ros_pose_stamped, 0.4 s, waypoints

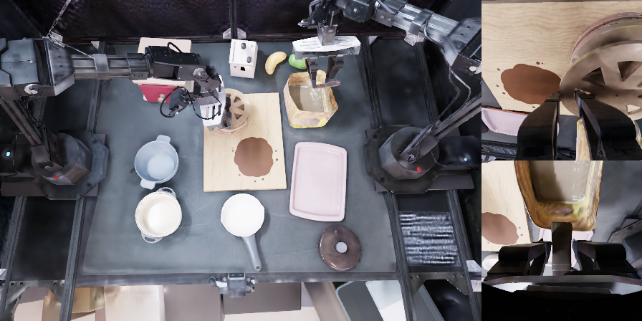R 154 -220 173, -40 -3 -92, 8 -100 0, 24. L 87 18 88, -16 -24 -96, 99 1 -17, 16. Camera -282 -15 874, 32 0 -95, -2 -100 -1
right_pose: {position: {x: 0.1537, y: -0.2203, z: 0.1728}, orientation: {x: 0.978, y: 0.041, z: -0.206, w: 0.008}}
right_gripper: {position: 0.0239}
left_pose: {position: {x: 0.0870, y: 0.0180, z: 0.0884}, orientation: {x: 0.689, y: 0.710, z: -0.144, w: 0.025}}
left_gripper: {position: 0.0157}

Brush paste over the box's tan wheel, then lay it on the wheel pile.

right_pose: {position: {x: 0.1482, y: -0.2145, z: 0.1661}, orientation: {x: 0.974, y: 0.042, z: -0.224, w: 0.007}}
right_gripper: {position: 0.0000}
left_pose: {position: {x: 0.0954, y: 0.0191, z: 0.0731}, orientation: {x: 0.692, y: 0.709, z: -0.134, w: 0.041}}
left_gripper: {position: 0.0000}
